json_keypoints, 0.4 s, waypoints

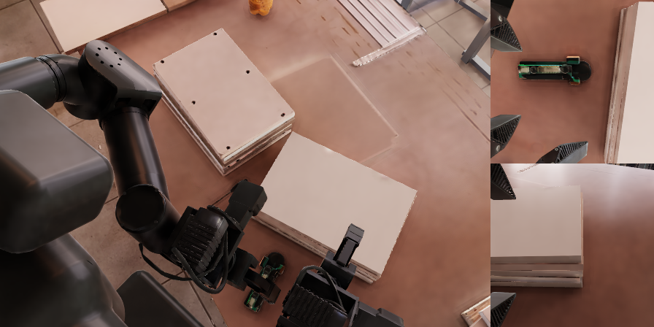R 394 -260 95, 66 14 -74, -72 -15 -67, 103. L 223 -180 92, 13 -32 -94, 22 -92 34, 78. Camera 93 -277 978, 32 29 -90, 68 -74 0
{"right": {"points": [315.4, -276.8, 184.2, 438.9, -250.4, 136.8, 350.0, -269.4, 54.0]}, "left": {"points": [207.6, -142.2, 205.0, 233.6, -224.9, 108.7, 212.1, -135.3, 75.7]}}

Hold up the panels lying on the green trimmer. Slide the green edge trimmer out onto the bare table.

{"done": true}
